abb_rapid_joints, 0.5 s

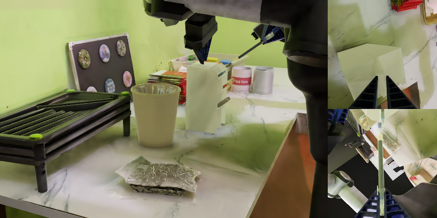R joints 42 -68 -58 -138 -147 68 -34, 195 -180 265, 27 85 -46, -59 -24 -77, 8. L joints -105 31 -65 -90 91 67 9, 364 -172 203, 18 -49 -85, -12 -87 48, 15. Camera -77 886 383, 45 -85 -28, -88 -47 1
T_ROB_R: MoveAbsJ [42.3,-67.9,-57.5,-138.0,-147.2,67.6,-34.2], vmax, fine, tool0;
T_ROB_R: g_MoveTo 8.2;
T_ROB_L: MoveAbsJ [-104.6,31.4,-64.6,-89.9,91.1,66.9,8.6], vmax, fine, tool0;
T_ROB_L: g_MoveTo 15.1;

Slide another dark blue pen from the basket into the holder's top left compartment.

T_ROB_R: MoveAbsJ [40.0,-71.2,-50.0,-135.5,-145.6,63.8,-37.9], vmax, fine, tool0;
T_ROB_R: g_MoveTo 0.0;
T_ROB_L: MoveAbsJ [-104.4,31.1,-64.9,-89.8,91.1,66.9,8.8], vmax, fine, tool0;
T_ROB_L: g_MoveTo 14.1;
